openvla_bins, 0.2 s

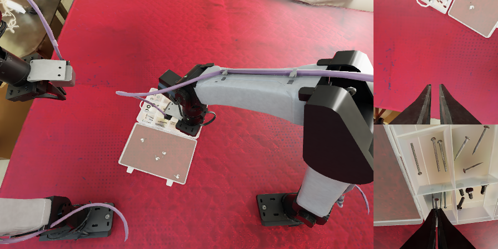R 16 14 560, 0 41 91, 45 -81 36, 2. L -336 -79 421, 18 30 94, 18 93 -33, 10. Camera 562, 2 -40 -92

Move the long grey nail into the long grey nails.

128 127 128 128 128 128 0 128 128 128 128 128 128 26
